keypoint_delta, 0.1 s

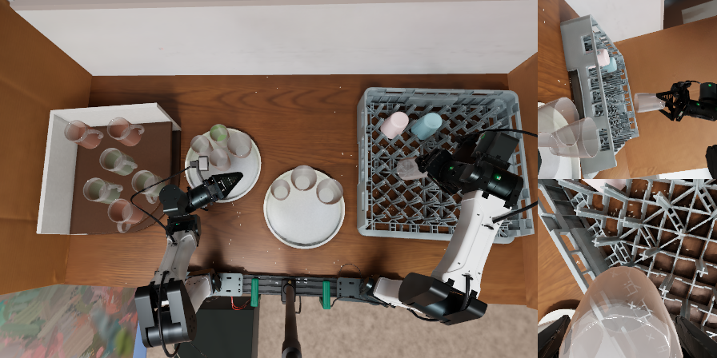R 372 796 194, -14 91 40, 74 36 -57, 55. L -140 813 177, 88 5 48, 17 -96 -20, 90. Camera 1042, -6 98 20, 100 6 0

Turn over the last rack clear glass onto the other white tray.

R435509481430437505401472542 L502497491480490527511489490
